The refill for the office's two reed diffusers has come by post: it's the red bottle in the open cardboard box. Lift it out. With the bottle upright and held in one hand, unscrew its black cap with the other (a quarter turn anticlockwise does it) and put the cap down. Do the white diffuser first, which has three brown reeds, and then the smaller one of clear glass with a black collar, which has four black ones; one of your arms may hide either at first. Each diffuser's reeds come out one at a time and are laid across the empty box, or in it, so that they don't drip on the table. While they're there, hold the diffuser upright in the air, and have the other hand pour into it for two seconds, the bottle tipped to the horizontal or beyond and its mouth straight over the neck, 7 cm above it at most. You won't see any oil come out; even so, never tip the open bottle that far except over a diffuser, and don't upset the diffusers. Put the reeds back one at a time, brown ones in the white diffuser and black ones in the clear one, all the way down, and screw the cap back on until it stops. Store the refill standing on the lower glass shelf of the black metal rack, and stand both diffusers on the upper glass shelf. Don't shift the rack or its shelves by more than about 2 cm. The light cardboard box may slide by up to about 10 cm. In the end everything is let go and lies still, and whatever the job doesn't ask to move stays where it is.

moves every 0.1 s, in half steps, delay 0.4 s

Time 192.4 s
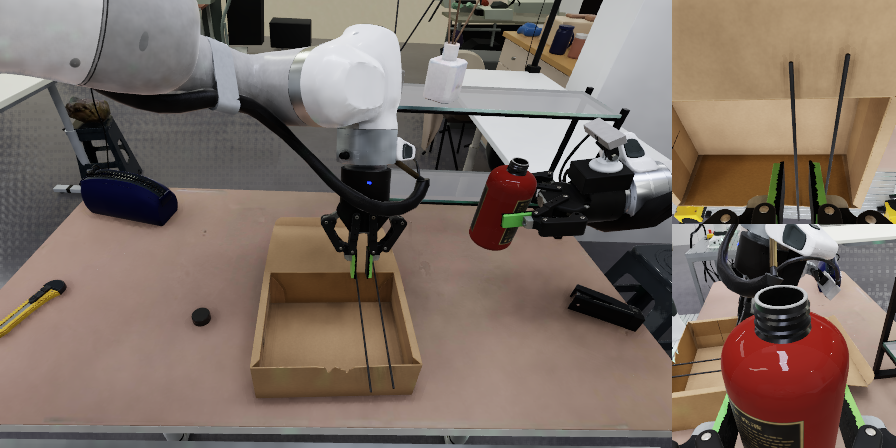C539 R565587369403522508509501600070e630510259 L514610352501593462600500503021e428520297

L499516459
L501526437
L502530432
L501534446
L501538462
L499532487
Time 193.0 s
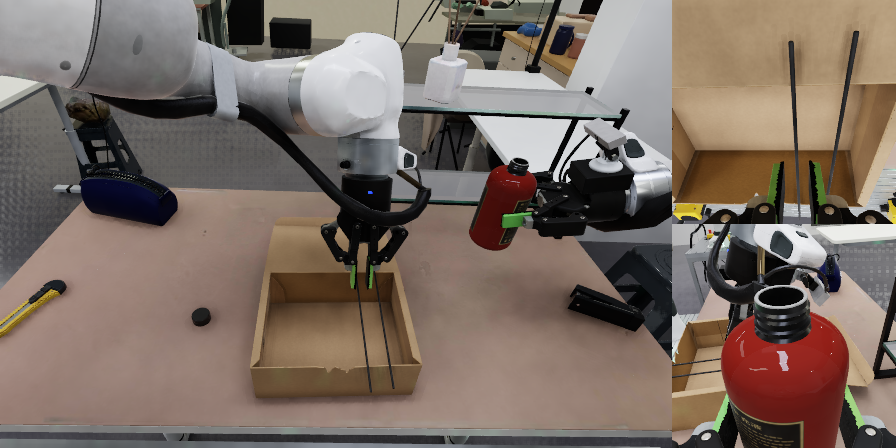C539 R565587369403522508509501600070e630510259 L513612346500592461600501503021e428519295

L500526496
L501512502501500497480
L501504502502500499480
L501500502502500499483
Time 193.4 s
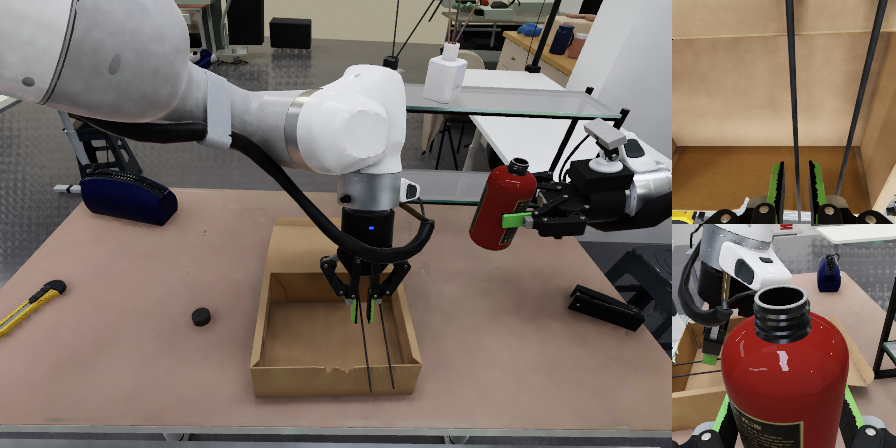C539 R565587369403522508509501600070e630510259 L514619336500592462600501503021e426517290

L500498500500500500493
hold
hold
hold
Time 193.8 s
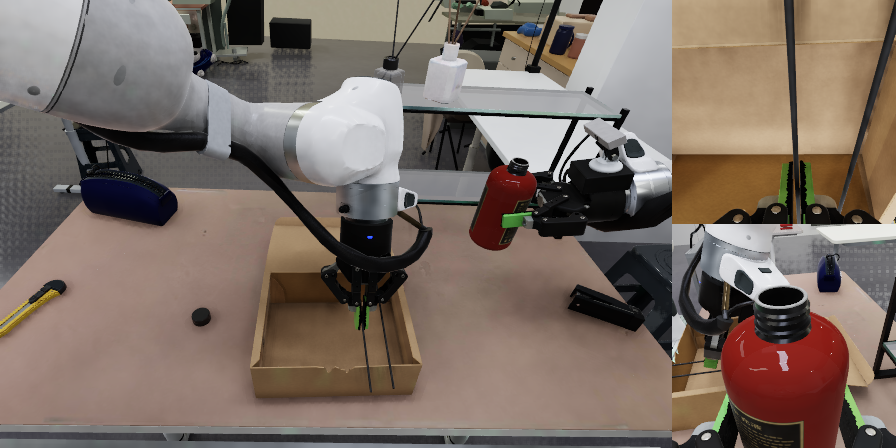C539 R565587369403522508509501600070e630510259 L514622336501593462600500503005e426517291

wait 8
L500470500
L500440500
L498394517513504495498
L496374533526510492498
L492370553541516488498
L491378565549520485498
